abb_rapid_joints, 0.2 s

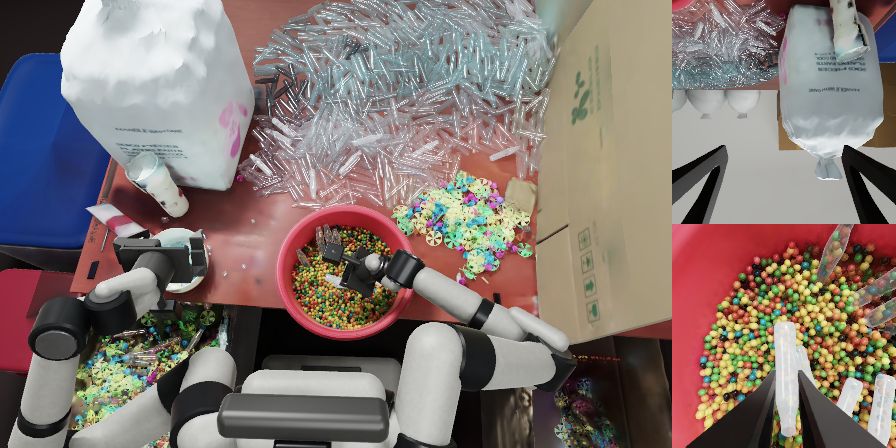R joints -18 57 -48 -138 17 58 -34, 305 -37 104, -2 51 -86, 96 -24 -16, 17. L joints 46 71 124 -142 11 -67 -76, 279 257 447, 80 4 -60, -4 100 2, 89. Camera 5 -41 1182, 38 3 -92, 4 -100 -1
T_ROB_R: MoveAbsJ [-17.6,57.1,-48.4,-137.7,16.7,57.7,-34.4], vmax, fine, tool0;
T_ROB_R: g_MoveTo 17.1;
T_ROB_L: MoveAbsJ [45.9,71.4,124.4,-142.2,11.0,-67.0,-75.7], vmax, fine, tool0;
T_ROB_L: g_MoveTo 89.4;

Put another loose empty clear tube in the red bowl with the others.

T_ROB_R: MoveAbsJ [-18.0,58.2,-52.3,-135.0,17.3,54.1,-31.4], vmax, fine, tool0;
T_ROB_R: g_MoveTo 1.3;
